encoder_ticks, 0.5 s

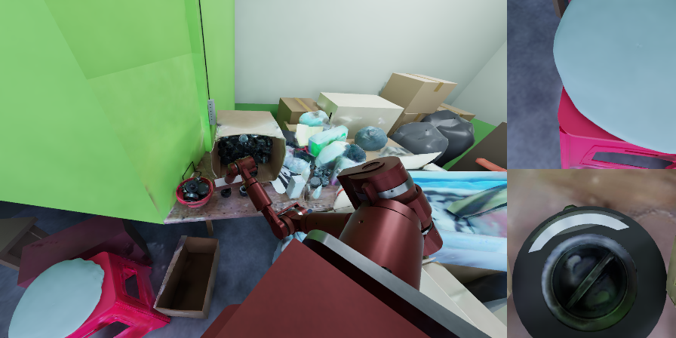R joints 136 -86 -78 -68 -9 80 11, 601 -432 56, 44 -19 -88, -41 -91 -1, 57. L joints 64 89 -74 -78 8 51 -20, 584 410 30, 74 1 -68, 1 -100 -1, 74. Base. Head -47 43. Camera 103 -55 739, 48 -58 -65, -73 -68 7
3597,1073,1155,1274,1940,2958,2170,57,2776,3056,1205,1166,2143,2633,1820,74,0,0,2048,1518,2537

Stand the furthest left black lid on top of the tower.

3525,1071,1130,1234,1931,2840,2205,74,2776,3056,1205,1166,2144,2633,1820,74,0,0,2048,1519,2537
